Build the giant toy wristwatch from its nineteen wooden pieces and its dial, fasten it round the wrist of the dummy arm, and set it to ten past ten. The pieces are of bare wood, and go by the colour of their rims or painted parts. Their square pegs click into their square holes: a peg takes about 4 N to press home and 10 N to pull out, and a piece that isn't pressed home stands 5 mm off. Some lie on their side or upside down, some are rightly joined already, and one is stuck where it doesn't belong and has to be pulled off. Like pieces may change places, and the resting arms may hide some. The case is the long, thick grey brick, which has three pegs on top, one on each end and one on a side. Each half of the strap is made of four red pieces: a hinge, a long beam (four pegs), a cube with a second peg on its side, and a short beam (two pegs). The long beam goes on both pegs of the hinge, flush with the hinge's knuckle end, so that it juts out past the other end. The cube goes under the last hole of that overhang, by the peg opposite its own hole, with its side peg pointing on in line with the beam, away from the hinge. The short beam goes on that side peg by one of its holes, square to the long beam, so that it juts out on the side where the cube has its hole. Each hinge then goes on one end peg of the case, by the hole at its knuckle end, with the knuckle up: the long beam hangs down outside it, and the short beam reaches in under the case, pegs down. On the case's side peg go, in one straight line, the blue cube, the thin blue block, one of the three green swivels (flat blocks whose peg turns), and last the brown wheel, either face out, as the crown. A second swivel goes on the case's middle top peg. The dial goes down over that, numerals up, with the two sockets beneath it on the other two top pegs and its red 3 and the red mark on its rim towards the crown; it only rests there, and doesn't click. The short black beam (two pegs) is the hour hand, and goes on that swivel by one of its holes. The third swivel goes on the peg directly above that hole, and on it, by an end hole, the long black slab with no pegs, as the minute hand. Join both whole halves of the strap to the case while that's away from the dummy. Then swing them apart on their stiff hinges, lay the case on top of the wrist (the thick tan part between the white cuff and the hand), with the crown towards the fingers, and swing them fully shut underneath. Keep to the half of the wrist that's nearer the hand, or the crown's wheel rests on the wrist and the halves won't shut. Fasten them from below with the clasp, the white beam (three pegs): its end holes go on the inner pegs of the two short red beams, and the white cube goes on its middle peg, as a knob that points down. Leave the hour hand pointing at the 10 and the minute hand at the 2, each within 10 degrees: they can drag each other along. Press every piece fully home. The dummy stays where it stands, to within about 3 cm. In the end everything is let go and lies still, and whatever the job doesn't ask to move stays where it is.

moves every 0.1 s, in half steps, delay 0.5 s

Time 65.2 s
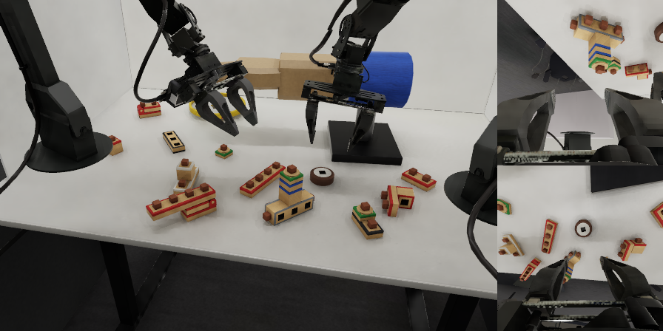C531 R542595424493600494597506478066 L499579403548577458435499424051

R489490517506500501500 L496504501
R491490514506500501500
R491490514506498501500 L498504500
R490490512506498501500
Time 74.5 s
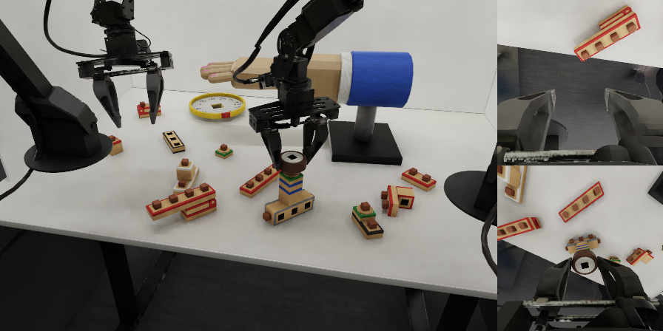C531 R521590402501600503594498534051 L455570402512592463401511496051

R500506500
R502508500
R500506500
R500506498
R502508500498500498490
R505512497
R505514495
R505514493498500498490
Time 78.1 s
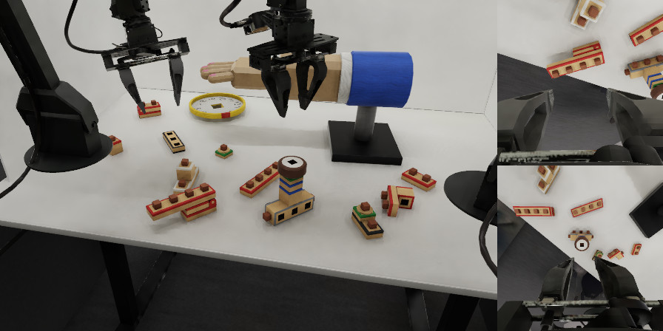C531 R520559404503600500577497563041 L464570421525590465408511463056

R483450518502458502500 L492508581500460498500
R484478520502458502500 L486510580500460498500
R484490520502458502500 L482512581500460498500
R484496520502458502500 L478512582498460498500
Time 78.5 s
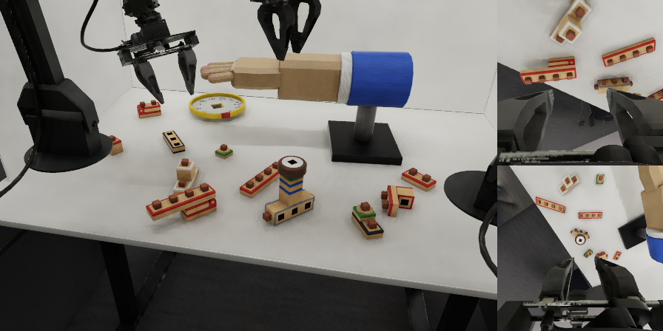C531 R518537406501600501556498583041 L468570434533589469419510443056

R484498520503458504500 L478512582500460498500
R484498520501456504500 L478512582500460498500
R484500522503458504500 L478512582500460498500
R484502520503458504500 L476512583498460498500
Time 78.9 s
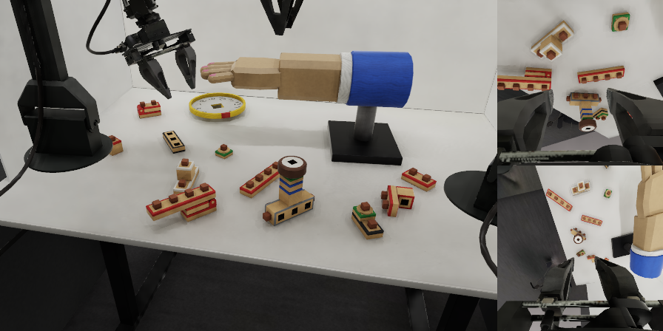C531 R516533409502600501531498595041 L467573448540589476434509425056

R482504520503458504500 L476510583500460498500
R482520520503458504500 L470512582500460498500
R482534522503458504500 L466512585502460498500
R484570520500458502500 L456516585500460498500
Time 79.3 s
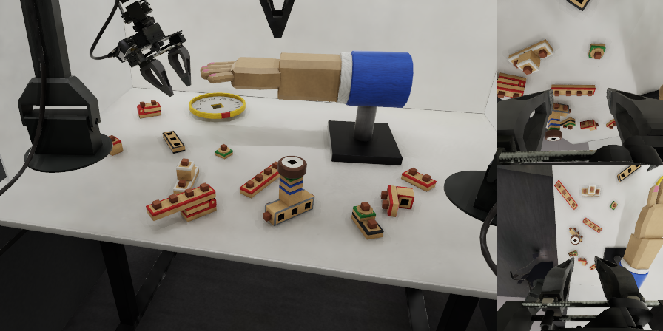C531 R514534412502600501503499600041 L464577462545588483453507412056

R487602517500458500500 L446518587500460498500
R487622517500460500500 L436522587500460500500
R487628515500462502500 L430524586500460500500
R489628515500464500500 L428524584500460500500
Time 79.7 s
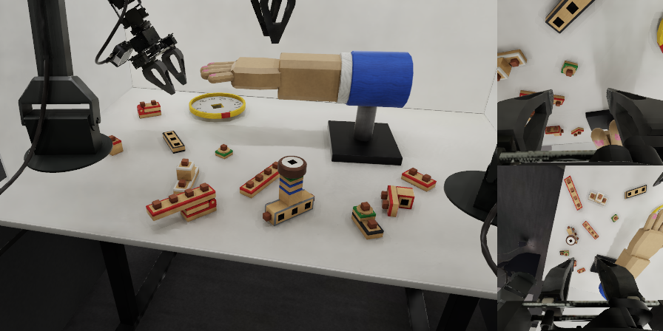C531 R511539415500600502475498597041 L460581476548587492475505403056

R489628515500466500500 L426524585502460500500
R489628515500466500500 L424524587502460500500
R489628515500464502500 L424524585502460500500
R490628512500466502500 L427526582502462500500
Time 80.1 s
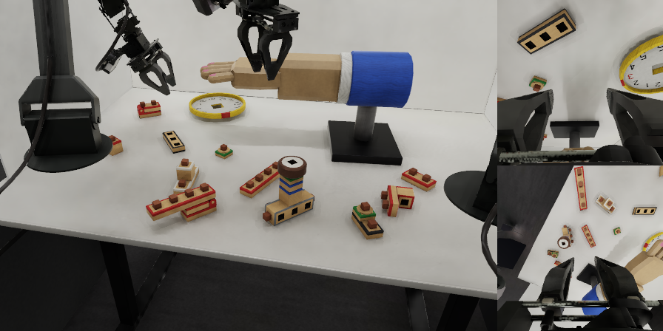C531 R509559417500600502451499587041 L451587490549587501498502400056

R490628512500470500500 L431528582502464500500
R492608510500478502500 L448530566502472500500
R495590507500484500500 L467528550504480499500
R497550505500494502500 L482508530504490501500
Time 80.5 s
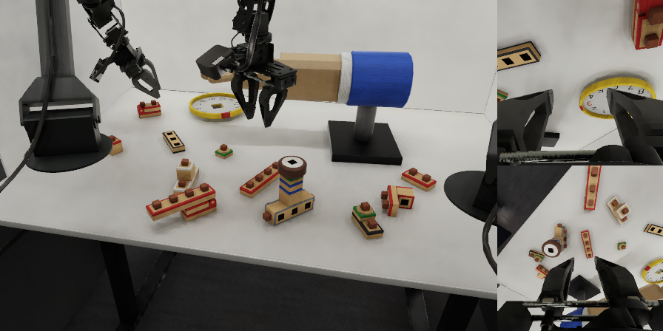C531 R507582420500600501432499573041 L439595504548587510521500402056

R500520502 L489490517504494501500
L490476512504496501500
L490474510
L492474510
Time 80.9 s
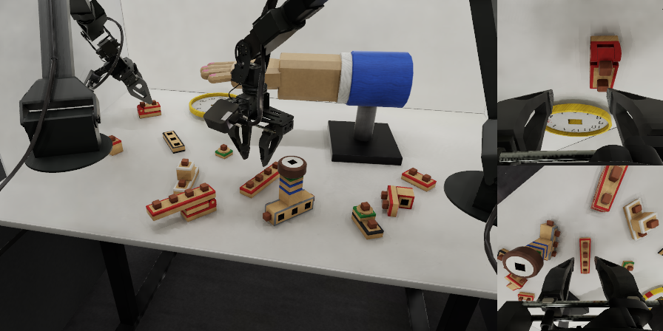C531 R506602421500600501421499561041 L431605514547587516537498407056

L489476508
L491476508
R498496502 L493478506
L493478507
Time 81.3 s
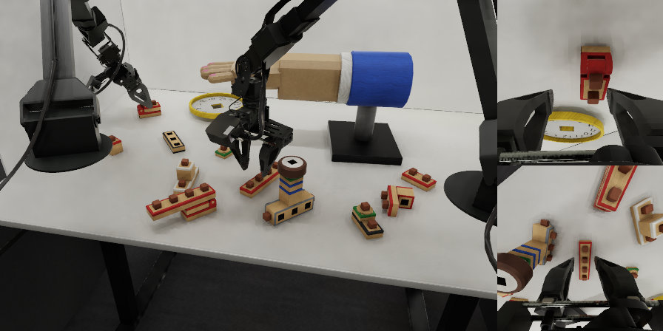C531 R506605421499600501420499561041 L431607516546587517538498408056

L499484504
L498492502
L498494502
hold
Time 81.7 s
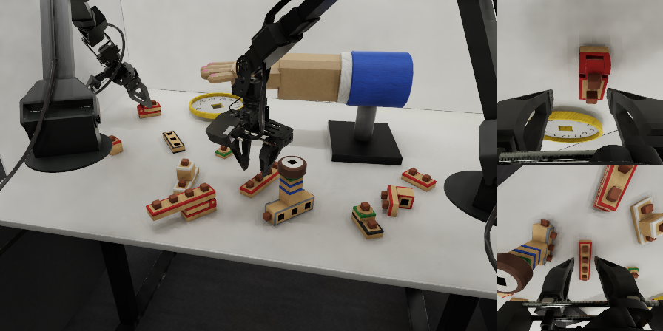C531 R506605421499600501421499561041 L430606516546587518539498408056

hold
hold
hold
hold
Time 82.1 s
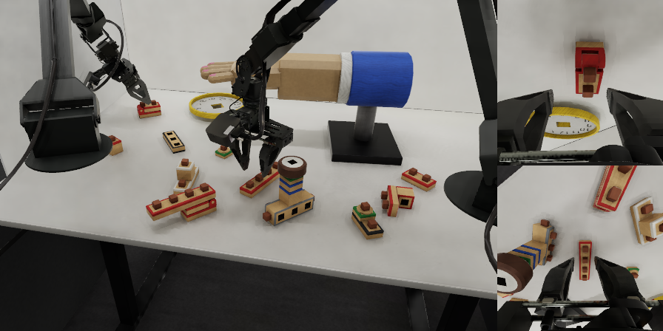C531 R506605421499600501421499561041 L430604517546587519539499408056

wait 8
R497522507
R496544511498500500500
R499558506 L509518504500502500500
R505556503 L516530509
R504546499 L520542510500504500500
R504532499 L521546502496504499500
R506524499 L524544499496506499500
R504520499 L520542496
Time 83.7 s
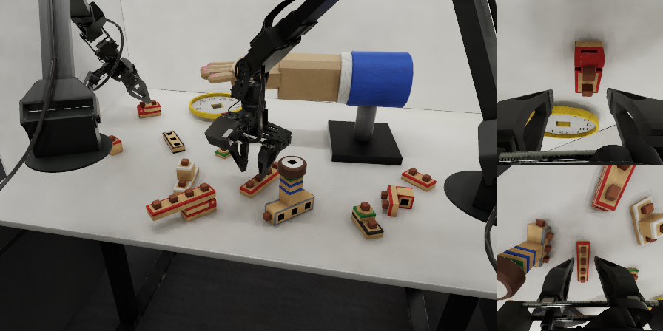C531 R505609423498600501420498561041 L430603517545587519540500408056

R506518499 L520544496
R506518499 L520542496
R505518497 L517540494
R506516499 L517538494
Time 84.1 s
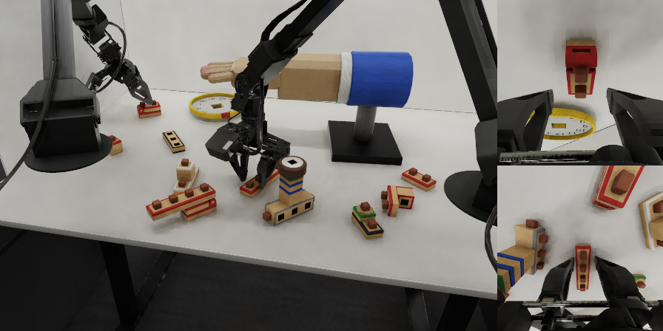C531 R505614423498600501420498561041 L431606520545587521539501408056

R508514498 L515536495
R508514498 L517538494
R508514498 L517536492
R505512497 L514532491
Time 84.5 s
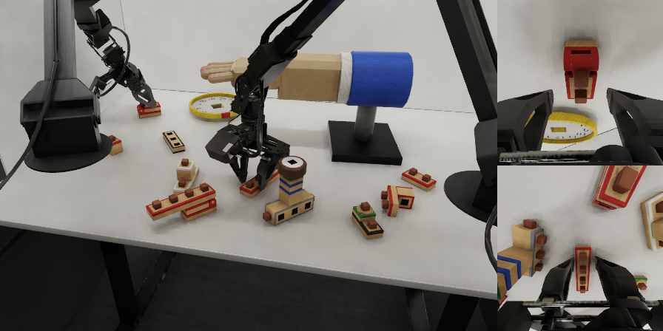C531 R504615423498600501420498561041 L432609520545587520539501408056

R505510497 L512528489
R504506497 L511524492
R502504498 L511524492
L512528489
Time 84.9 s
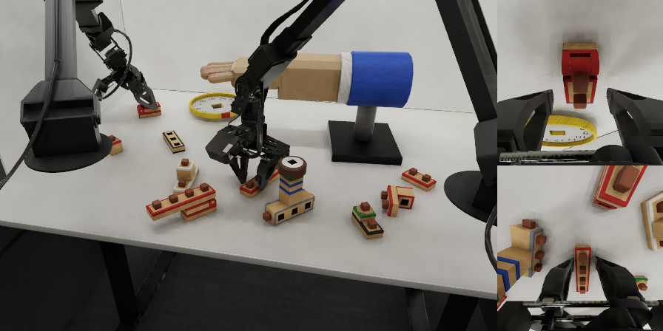C531 R505615423498600501421498561041 L433611521545587520539501408056

L509520492
R500500500500500500460 L505512495498500498460
R500500500500500500460 L504506497498500498460
R502500500500500500469 L502502498500500500460
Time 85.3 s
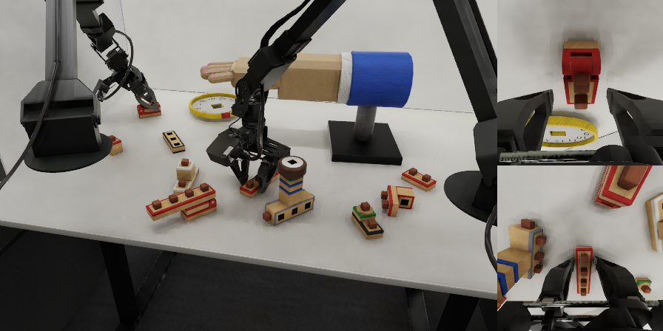C531 R505616423499600500421499561041 L434612521545587520539501408056

R502500500500500500469 L500502498500500500469
R500500500500500500469 L498504498498500500469
L500504498498500500469
hold
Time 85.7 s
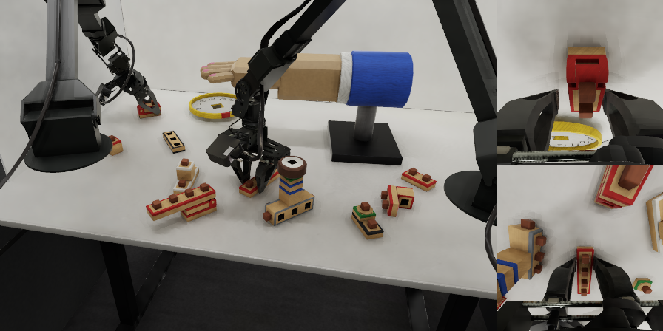C531 R505617423499600500421499561031 L435614520546587519538500407032

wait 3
R502484500 L505478493
R504468499 L507452486
R513448505 L529440453
R522432508500504502490 L549430429
R540428514502506502490 L565436411506500501490
R550428516502508502490 L572446402506500499490
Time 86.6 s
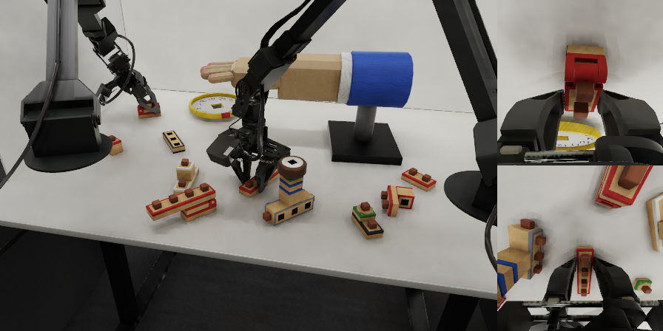C531 R505617423499600500421499561031 L435613520546587519538500408032

R560430516502510500490 L570458396
R564432515502510500490 L568462394
R566436513500510500490 L570466394
R568436513500510502490 L568468394
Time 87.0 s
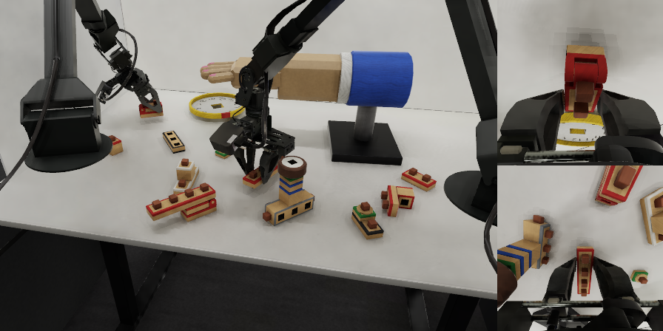C531 R509608424499600499422500562031 L442607508546587516538497408031

R571440508500512502490 L574474393
R573442505502512502490 L576476394
R575450499502512500490 L584482401
R577456496500512500490 L586488403502502500490
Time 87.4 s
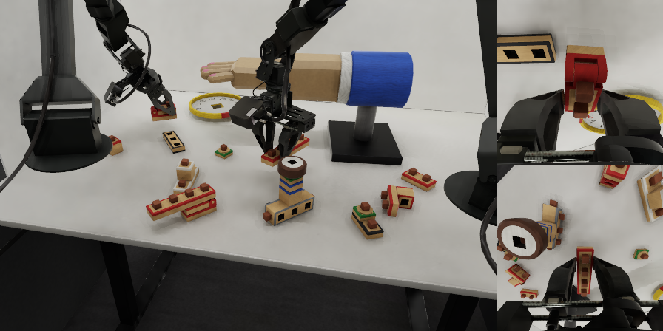C531 R519598427499600500426500567031 L454602489546587517538498408031

R582466493500512500490 L593494405502508500490
R586472490500514500490 L593496407500512500490
R585478487502516500490 L595498407500518500490
R584482481500516500490 L595498407500522500490
